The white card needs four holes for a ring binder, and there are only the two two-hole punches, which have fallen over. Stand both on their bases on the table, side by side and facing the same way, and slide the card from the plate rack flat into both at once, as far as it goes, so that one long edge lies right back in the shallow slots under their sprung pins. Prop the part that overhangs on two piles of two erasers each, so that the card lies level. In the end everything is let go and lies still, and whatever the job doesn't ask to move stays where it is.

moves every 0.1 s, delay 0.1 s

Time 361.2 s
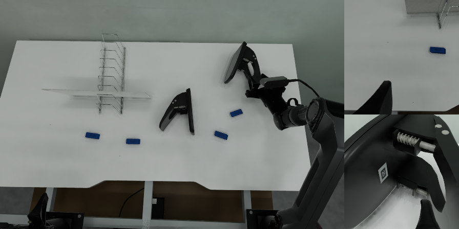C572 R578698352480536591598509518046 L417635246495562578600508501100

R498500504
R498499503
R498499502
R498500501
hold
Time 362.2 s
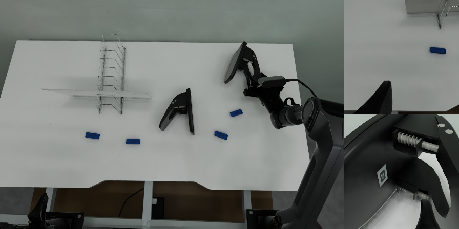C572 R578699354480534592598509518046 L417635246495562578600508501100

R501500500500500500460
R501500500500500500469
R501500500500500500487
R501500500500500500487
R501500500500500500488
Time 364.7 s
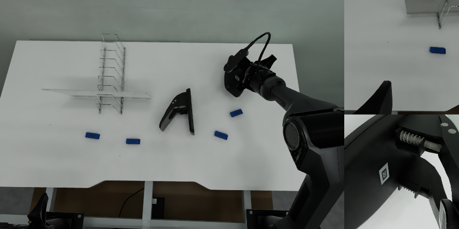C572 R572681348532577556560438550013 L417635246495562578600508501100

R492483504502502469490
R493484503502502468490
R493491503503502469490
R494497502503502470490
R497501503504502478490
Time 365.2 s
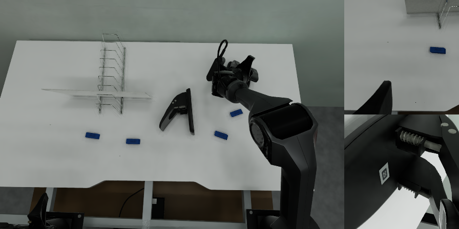C572 R567684347558562553531423555013 L417635246495562578600508501100

R501504502504503485490
R504504502504503492490
R505505501503503495490
R504502500502502497490
R504501499
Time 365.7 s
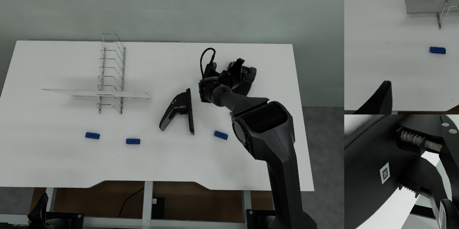C572 R566687348567551555519418554013 L417635246495562578600508501100

R504501499
R504501499
R504500499
R504500499
R504500499
R503500499
R503500498
R503500498
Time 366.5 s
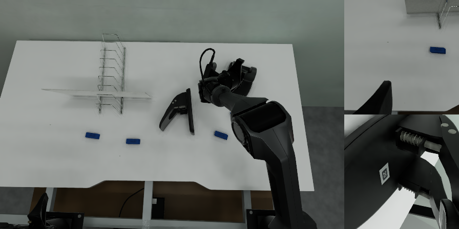C572 R566687348567549555518417553013 L417635246495562578600508501100

R502500499
R502500499
hold
hold
R501500499499500500518
R501500499499500500518
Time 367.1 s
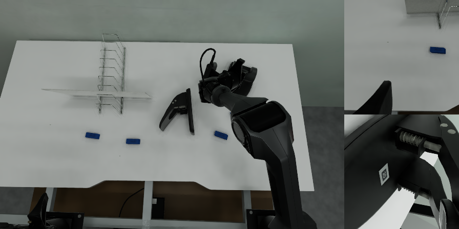C572 R566687348568549555518417552015 L417635246495562578600508501100

R496493488499500499522
R489485477499499499510
R481475466498497499508
R473466462498495499500
R461456462491486495500
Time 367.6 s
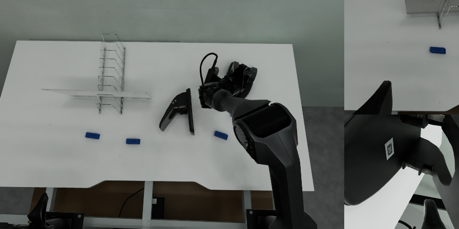C572 R567685342570549552519417552040 L417635246495562578600508501100

R452451463484478491500
R441454464478470488500
R435460464477466486500
R430472463476464484506
R427480463476462483506
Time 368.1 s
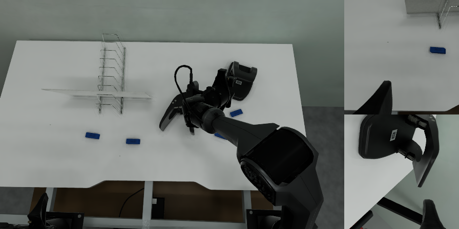C572 R546666326558554561491430570043 L417635246495562578600508501100

R425491465476461481505
R423498466476461480500
R422507469476461479500
R423515471476462478500
R428531474475463476500
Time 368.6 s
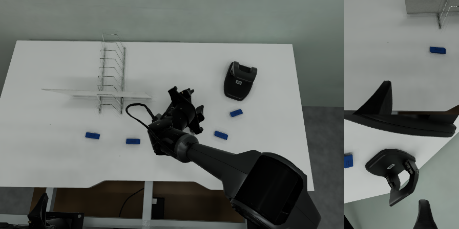C572 R516665313539563567440463571049 L417635246495562578600508501100

R433541476474463474500
R446544481476468476500
R458543486479472478500
R474527491487481486500
R485512495493489493500
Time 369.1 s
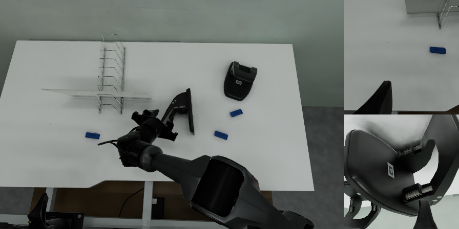C572 R495682306534573560411506544049 L417635246495562578600508501100

R490501497497494498500
R491497498498495500500
R492497497499495500500
R492498497499495500500
R493498498499496500500
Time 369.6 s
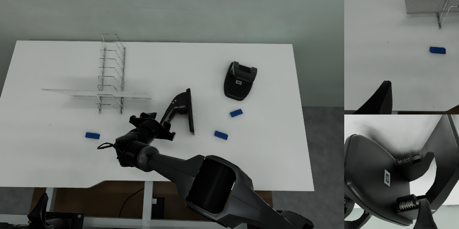C572 R494684305535574558409511540049 L417635246495562578600508501100

R494498499
R495498499
R496498500
R497499500
hold
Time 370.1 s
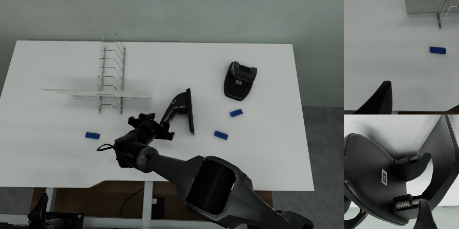C572 R492684305534574558408512537049 L417635246495562578600508501100

hold
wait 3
R504513505503500499500
R508526511507499498500
R511534513508499496500
R514538513508499495500
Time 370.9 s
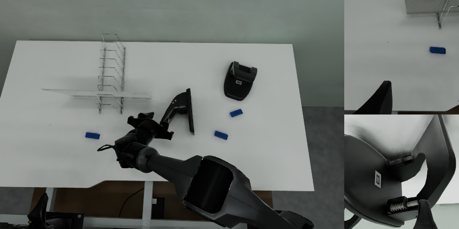C572 R492686306532572562407509537049 L417635246495562578600508501100

R515535512507500495500
R515531511506500495500
R513522508504500496500
R510514505502500497500
R508508503
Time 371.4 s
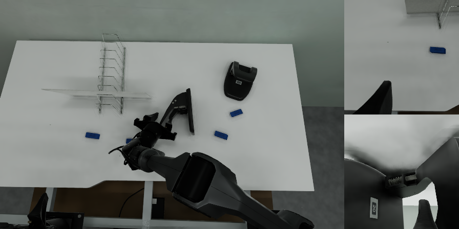C572 R495697310534565568407510537049 L417635246495562578600508501100

R508506502
R508507501
R508507501
R507506501
R505503500
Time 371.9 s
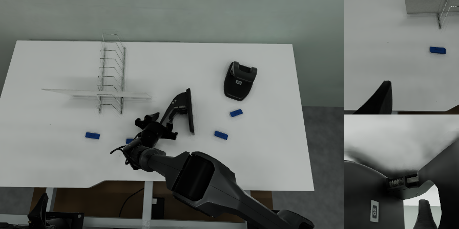C572 R496698311534564568408511536049 L417635246495562578600508501100

R502501500
hold
hold
hold
R500500500500500500460
R500500500500500500460
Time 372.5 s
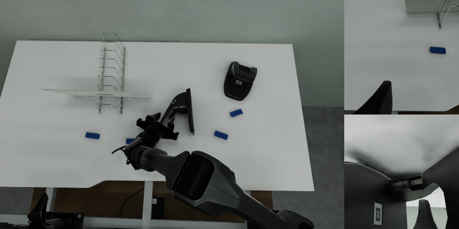C572 R497699311535564568408512537042 L417635246495562578600508501100

R500500500500500500466
R500500500500500500485
R499500500500499500487
R499500500500499500487
R499500500500499500487
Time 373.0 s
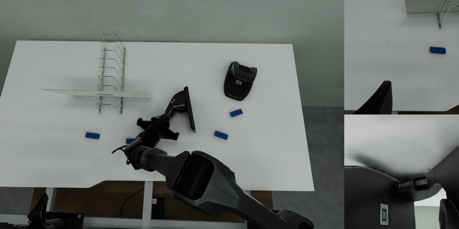C572 R497699311536564568408511538014 L417635246495562578600508501100

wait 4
R502487499498500502490
R506473498497500505490
R517462504495504514490
R527454512494510522490
R534453525495514527490
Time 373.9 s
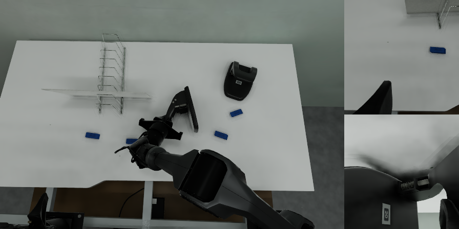C572 R499695309528572563407505536013 L417635246495562578600508501100

R537456534497517528490
R535460539500517529490
R531462541501516530490
R527464542503515532490
R524464544505514533490
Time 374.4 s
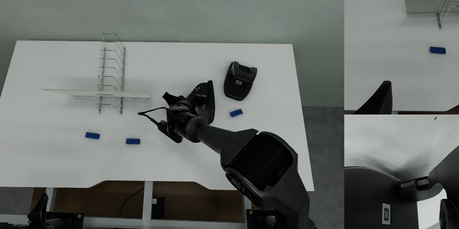C572 R513687320508585552422473557013 L417635246495562578600508501100

R521466545507513533490
R518467546508512534490
R515469546510511534490
R513471547512510534490
R511475547514510534490
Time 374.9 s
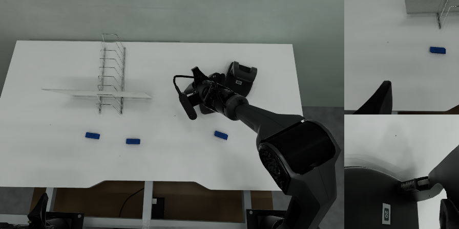C572 R523682335483581556454443569013 L417635246495562578600508501100

R510476547516510533490
R508480547517510533490
R507483547518510533490
R506487546519509532490
R507489545519509531490
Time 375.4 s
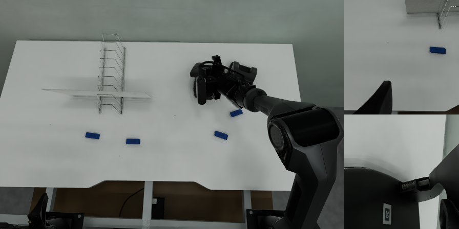C572 R528684350462561570491423563013 L417635246495562578600508501100

R505494536516507524490
R503497527512506517490
R501498518509503509490
R500500513506502504490
R500498509504501502490
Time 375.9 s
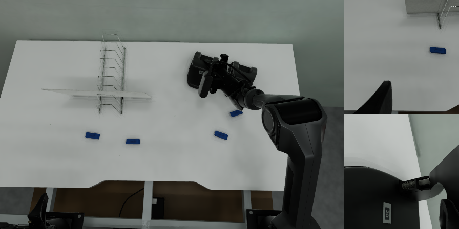C572 R530687359455540580516416552013 L417635246495562578600508501100

R500497507503501500490
R500497506
R500497506
R500497506
R500497506
R500497505
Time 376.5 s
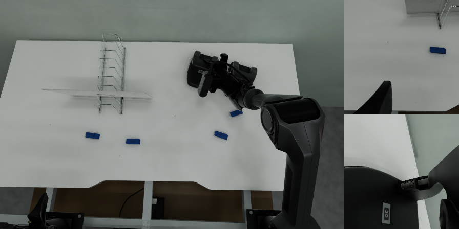C572 R530687360455539580517415550013 L417635246495562578600508501100

R500497504
R500498503
R500498502
R500498501
R500498501
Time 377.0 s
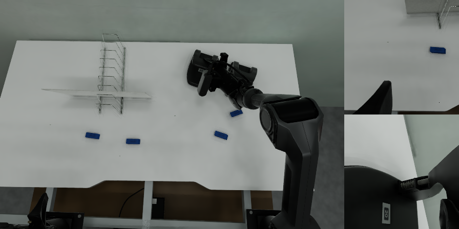C572 R530687361456538581517415549013 L417635246495562578600508501100

R500498500
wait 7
R500499501501500500518
R500499501501500500518
R506495489500500501521
R513493476497501502510
R521489462495502502508
R525487455494502501500
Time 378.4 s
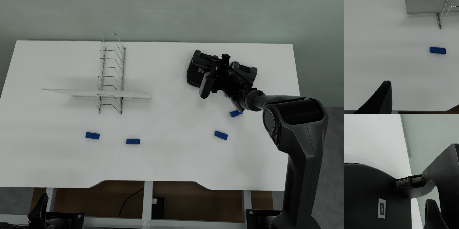C572 R532684358455536582516413547039 L417635246495562578600508501100

R522492453485506497500
R517499452477508494500
R513507449470511491500
R512513446466513490500
R510518443465513489500
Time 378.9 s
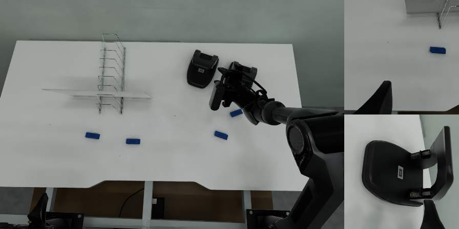C572 R539679340466555576513423562041 L417635246495562578600508501100

R510519442465514489500
R510521441466514488500
R510521441466515486500
R510523444467515485500
R510522447468515484500
